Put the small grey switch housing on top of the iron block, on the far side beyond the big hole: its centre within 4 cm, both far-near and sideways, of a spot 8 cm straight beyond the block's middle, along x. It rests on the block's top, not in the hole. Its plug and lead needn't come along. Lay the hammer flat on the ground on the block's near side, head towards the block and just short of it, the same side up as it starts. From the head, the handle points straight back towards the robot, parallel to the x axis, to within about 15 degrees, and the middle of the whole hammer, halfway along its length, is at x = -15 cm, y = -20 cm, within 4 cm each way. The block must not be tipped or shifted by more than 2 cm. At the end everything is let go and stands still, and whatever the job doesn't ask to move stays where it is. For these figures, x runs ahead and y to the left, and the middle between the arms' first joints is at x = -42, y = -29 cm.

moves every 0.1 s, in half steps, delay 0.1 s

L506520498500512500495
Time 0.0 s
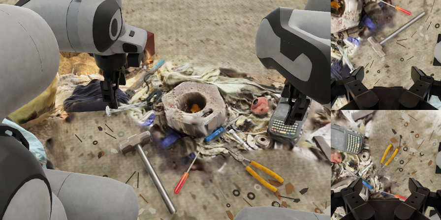C548 R571638368501600501482501402085e549555250 L465642385502600498487498401085e446554270

L509538497500522500495
L516566496502536499491
L519586493501544502495
L520598491501550502491
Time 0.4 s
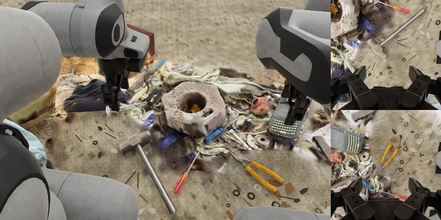C548 R571638368501600501482501402085e549555250 L467646385502600498477499403076e445554271

L518602491501554502494
L518602491501554502488
L516600492500554500494
L516598492500554500490
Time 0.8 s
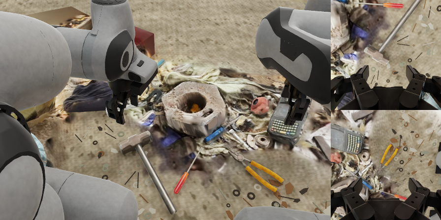C548 R571638368501600501482501402085e549555250 L470659384501600499454500411065e444552276

L517598494501554502495
L517598494501554502495
L516596492501552502500
L511574494499540503500
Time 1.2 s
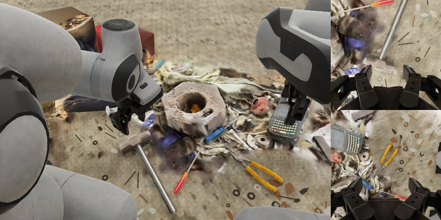C548 R571638368501600501482501402085e549555250 L474672383501600500433501426058e444549284

L509566495498536501500
L508556497500532500500
L506552498500530500500
L505548496501526502500
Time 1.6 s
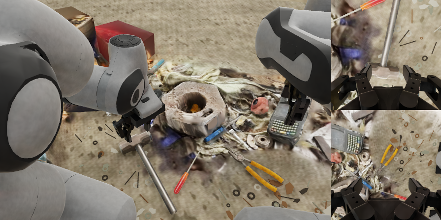C548 R571638368501600501482501402085e549555250 L476681382501600500421501439058e446548293

L502540495499520503500
L502534495499518503500
L500530496500516500500
L501530497500516500500
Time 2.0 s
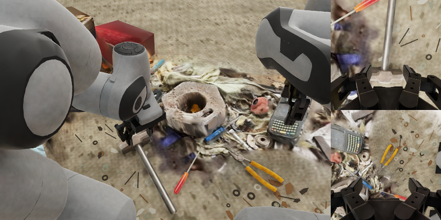C548 R571638368501600501482501402085e549555250 L477685382500600500416500446058e447547298

L500530496500516500500
L500532496500516500500
L500528494500514500500
L498522494500510500500
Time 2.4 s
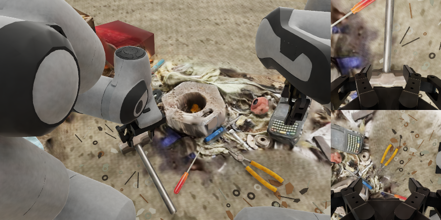C548 R571638368501600501482501402085e549555250 L477688382501600500413501451058e448547301

L496516495498508501500
L497512497
L497510497
L497510497
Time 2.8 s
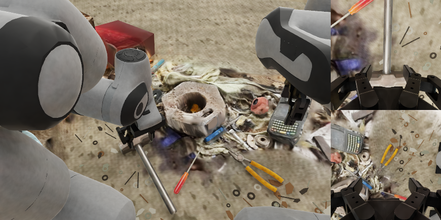C548 R571638368501600501482501402085e549555250 L477689382501600500412500453058e449547303

L497508499
L497506499
L499504498
hold
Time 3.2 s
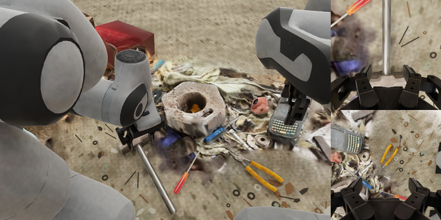C548 R571638368501600501482501402085e549555250 L477690381500600499411500454058e449547304

hold
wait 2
L503520497
L506542493
L507572491
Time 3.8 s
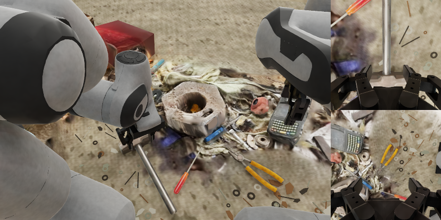C548 R571638368501600501482501402085e549555250 L477691381501600500411501455058e450547306

L507592491
L506590493
L503582497
L501572502
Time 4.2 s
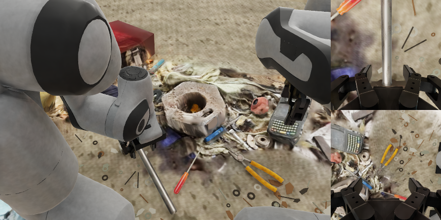C548 R571638368501600501482501402085e549555250 L478702380501600501411501455058e455548317

L503556508
L504542511
L509526512
L510516511
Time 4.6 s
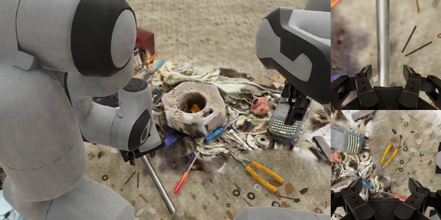C548 R571638368501600501482501402085e549555250 L477710379500600500411500455058e461550327

L510508509500498500460
L509504507500498500460
L509502507500498500460
L508502505500498500460
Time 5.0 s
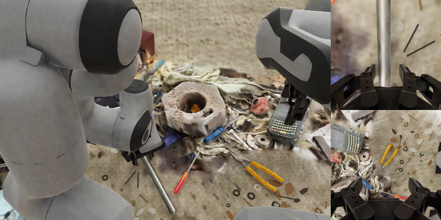C548 R571638368501600501482501402085e549555250 L477711379500600500411500455039e462551329

L508502505500498500465
L503504501500496500475
L503504501498496501476
L503504501498496501476
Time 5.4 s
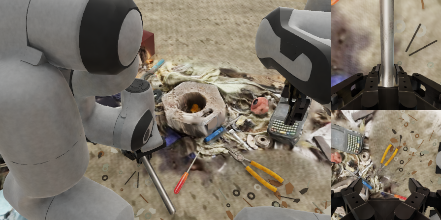C548 R571638368501600501482501402085e549555250 L478711380500600501410500456024e462551329

L503504501498496501476
L503504501
L503504501
L503504501
L500504500
L500488500
L500472500
L500448500
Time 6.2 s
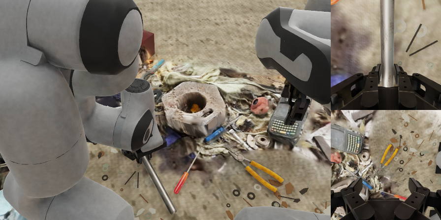C548 R571638368501600501482501402085e549555250 L478711380500600500411500455024e462551329

L500424500
L501412502
L504404505505502496490
L503412509509502495490
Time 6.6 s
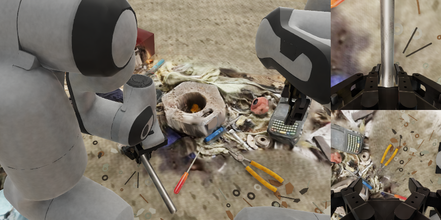C548 R571638368501600501482501402085e549555250 L478708379498600496412496454024e460550326

L501426508509502495490
L498440505509502495490
L496450501507502495490
L496454500507502495490
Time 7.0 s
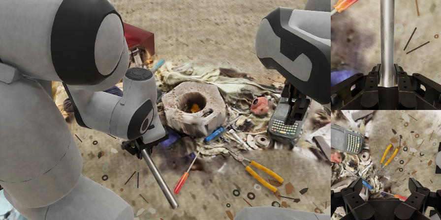C548 R571638368501600501482501402085e549555250 L479704380499600497412497453024e457548321

L496456501507504495490
L500454506509502495490
L506454515511502494490
L511456524511502494490
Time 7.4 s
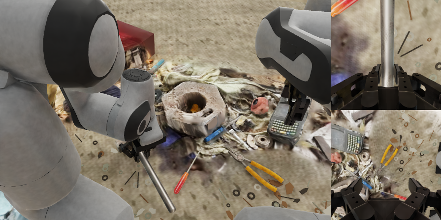C548 R571638368501600501482501402085e549555250 L477703377498600495411496454024e456548318

L512462527511500494490
L512470526509500497490
L508482521506500498490
L504492511
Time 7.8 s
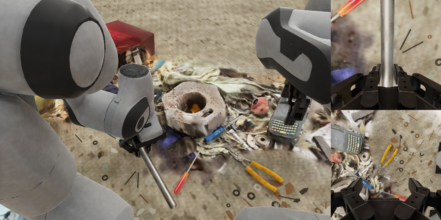C548 R571638368501600501482501402085e549555250 L478699379500600499411500454024e453547313

L503502503
L503506501
L503506501
L503506501
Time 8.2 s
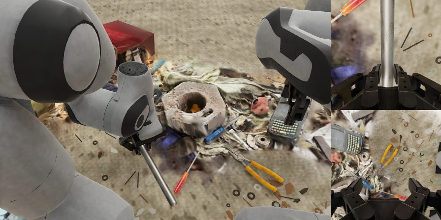C548 R571638368501600501482501402085e549555250 L478697380500600500411500454024e452547312

L503506501
L503506503
L503506503
L501504504
L502502506
L503500508
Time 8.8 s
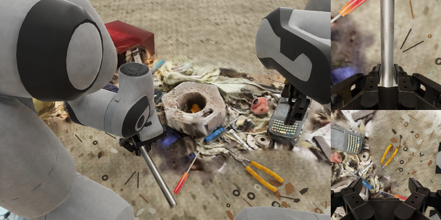C548 R571638368501600501482501402085e549555250 L478698379500600499411499454024e452547313

L502500506
hold
hold
hold
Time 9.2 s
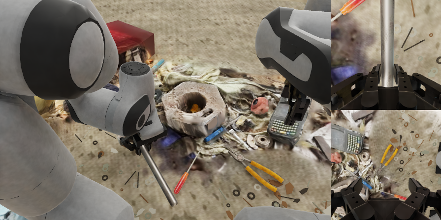C548 R571638368501600501482501402085e549555250 L478698380500600499411499454024e453547313

hold
L512500498502516499490
L525500497502530499490
L537500497502544499490
L544500499501552497490
L547500500501556497490
L548500502501558497490
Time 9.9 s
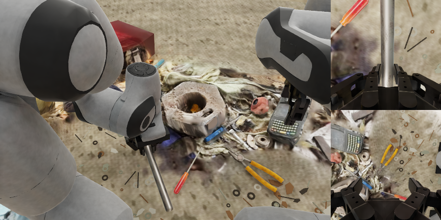C548 R571638368501600501482501402085e549555250 L483698379499600500404499471024e454547314

L546502502499556498490
L545504500499556498490
L545512500499554498490
L542518499499554498490
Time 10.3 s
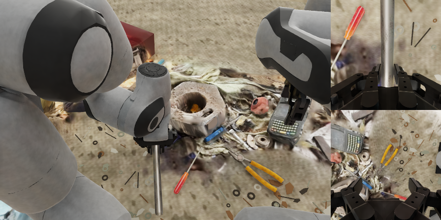C548 R571638368501600501482501402085e549555250 L489698379499600500400499498024e456547315

L536532499499538498490
L528540500499524498490
L520544503499514498490
L514538503500508500490
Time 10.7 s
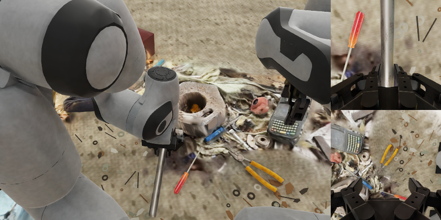C548 R571638368501600501482501402085e549555250 L494701379500600500401500515024e460548319

L508532504500506500490
L506526504
L504524505
L503518503
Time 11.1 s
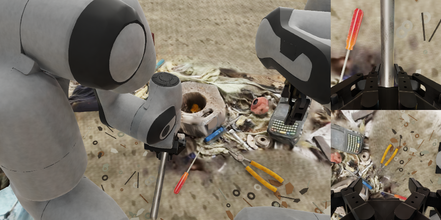C548 R571638368501600501482501402085e549555250 L496706379499600499401499516024e465550325

L501518502
L501520502
L498518501
L498514501
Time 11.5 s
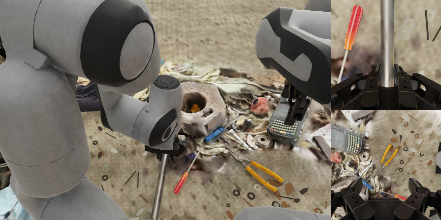C548 R571638368501600501482501402085e549555250 L496709379499600499401499516024e467551327

L498510501
L498508501
L498506501
L498506501
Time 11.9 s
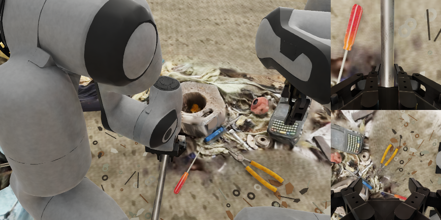C548 R571638368501600501482501402085e549555250 L496709379499600499401499516024e468552328

L498506501
L497504499
L497504499
L497504499
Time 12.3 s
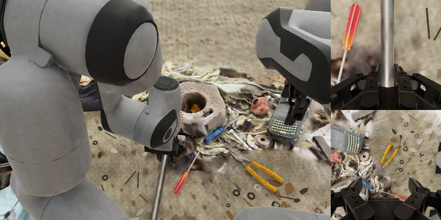C548 R571638368501600501482501402085e549555250 L496709379500600499402500517024e468552328

L497504499
L499504498
L499504498
L499504498
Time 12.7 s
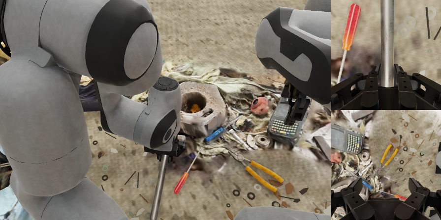C548 R571638368501600501482501402085e549555250 L496709379500600500402500518024e468552328

L499504498500500500522
L499504498500500500522
L499504498500500500522
L495506491496498501514
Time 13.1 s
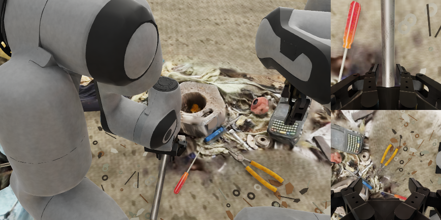C548 R571638368501600501482501402085e549555250 L497709380501600502402501519036e468552328

L491508488494498502505
L491508488
L494506489
L495504491
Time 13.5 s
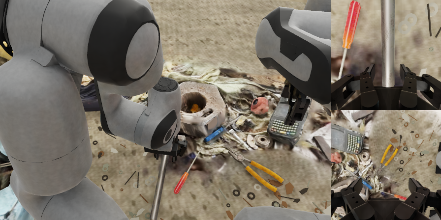C548 R571638368501600501482501402085e549555250 L496710380501600501402501518046e468552329

L495500493
L496498495
L497496499
L498496501
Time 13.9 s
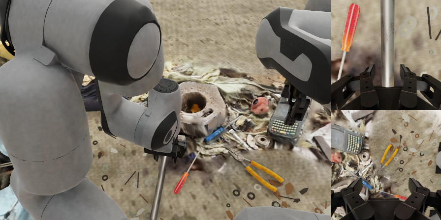C548 R571638368501600501482501402085e549555250 L496710379500600500402500518046e469552329

L499474503
L501450502
L499410509504500499500
L497374516506496498500
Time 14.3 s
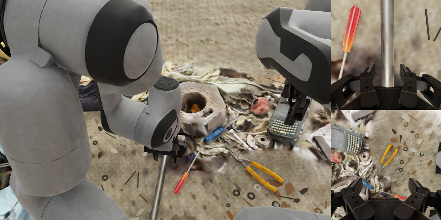C548 R571638368501600501482501402085e549555250 L496710379500600498402500518046e468552328

L491366550511490496500
L485372580515484494500
L480410597516482496500
L479450599514482497500
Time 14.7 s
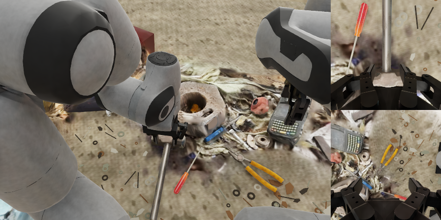C548 R571638368501600501482501402085e549555250 L496691387502600503401502516046e456547315

L480482597510484498500
L487502569505488502500
L489510574505490502490
L491514584507490502490
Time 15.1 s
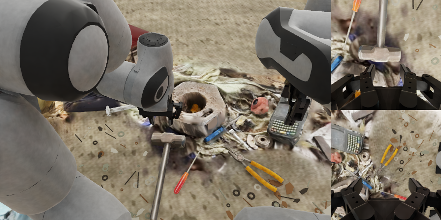C548 R571638368501600501482501402085e549555250 L493685398504600508400504509046e454547314

L490512600510488498494
L493512584508490499500
L492512588510492498500
L492514595512492498500
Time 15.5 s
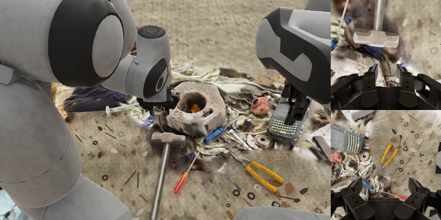C548 R571638368501600501482501402085e549555250 L492686409504599510400504504036e458549321

L493512607514490497500
L491512586510492498500
L491514591511492500500
L490514595513492500500
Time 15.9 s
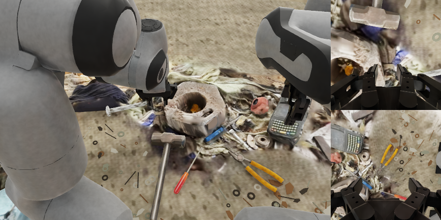C548 R571638368501600501482501402085e549555250 L490686421505599514400505499036e461551328

L491514608514490497500
L491514586512494498500
L491518591511492500500
L491518597513492500500
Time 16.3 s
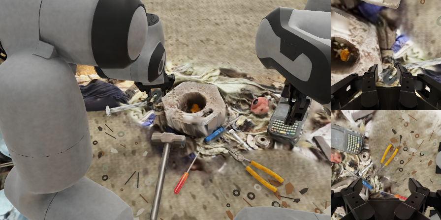C548 R571638368501600501482501402085e549555250 L489686431506598517400507495036e463553333

L493518609515490499500
L495518589513492500500
L495522591512492498500
L495522596512492498500
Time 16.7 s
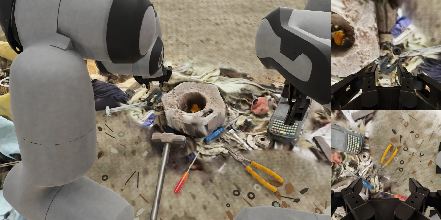C548 R571638368501600501482501402085e549555250 L487687443506598521401508490036e466557341

L495522608514492497500
L495520589513494500500
L496522587511496500500
L497522580509496501500
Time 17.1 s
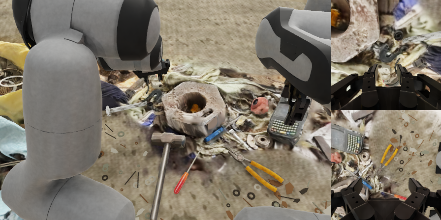C548 R571638368501600501482501402085e549555250 L486689454506597525401510487036e467561348

L499520577508498499500
L499518573506498500500
L499518562506498500500
L501514549
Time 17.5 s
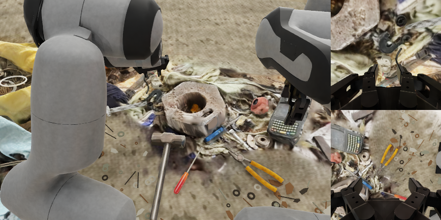C548 R571638368501600501482501402085e549555250 L485690463506596527402510485036e468565353

L502514540
L502512535
L502510533
L501510532
